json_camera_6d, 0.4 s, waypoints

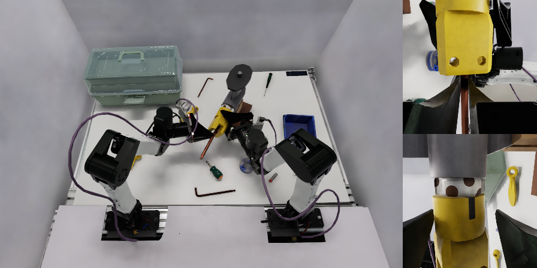R 93 -65 961, -37 -79 49, 5 51 86, 81. L 35 2 918, 96 -13 24, 18 -38 -91, 10. Camera 946, -2 -50 -87
{"right": {"position": [0.093, -0.065, 0.961], "rotation": [0.928, -0.343, 0.149, 0.051, 0.511, 0.858], "gripper": 0.081}, "left": {"position": [0.035, 0.002, 0.918], "rotation": [-0.213, -0.914, 0.346, 0.177, -0.384, -0.906], "gripper": 0.010}}

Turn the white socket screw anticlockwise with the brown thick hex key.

{"right": {"position": [0.087, -0.074, 0.948], "rotation": [0.922, -0.363, 0.138, 0.055, 0.474, 0.879], "gripper": 0.081}, "left": {"position": [0.036, 0.002, 0.917], "rotation": [-0.209, -0.915, 0.345, 0.176, -0.382, -0.907], "gripper": 0.000}}
